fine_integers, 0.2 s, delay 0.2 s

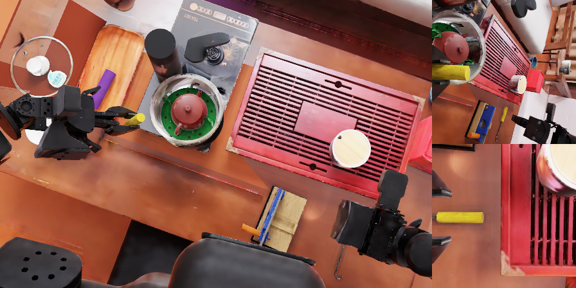R 221 -288 87, 10 -2 -99, -11 -99 1, 45. L 321 255 237, 22 -85 -49, -96 -27 4, 18. Camera 156 37 1252, 15 3 -99, 21 -98 0
22130,-28809,8732,31201,-1672,1650,4467,32071,25491,23654,18229,-13432,10339,1753

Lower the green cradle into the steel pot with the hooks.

22118,-28803,8721,31209,-1665,1661,4456,29607,26771,18219,20760,-14543,8001,0
